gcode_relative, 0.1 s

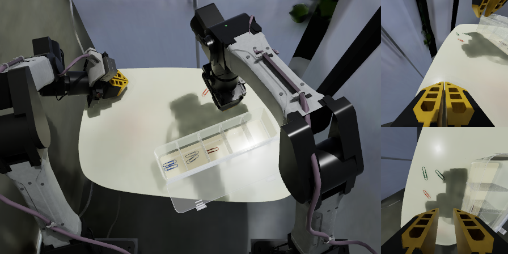R 343 -62 84, 1 -1 -100, -91 -42 0, 23. L 408 176 22, 23 -87 -43, -97 -26 1, 0. Camera 1 -2 853, 33 1 -94, 0 -100 -1

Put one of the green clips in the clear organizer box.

T1 G91 G1 X4.6 Y-2.6 Z-4.6 A-0.2 B0.2 C0.2 S23.8
